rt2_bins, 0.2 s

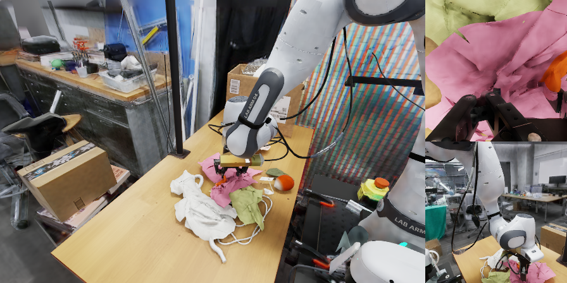R 499 -41 27, 1 0 -100, 82 57 1, 55. Camera 260 536 609, 41 -73 -55, -86 -51 3

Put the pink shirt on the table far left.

0 128 128 128 128 128 128 213
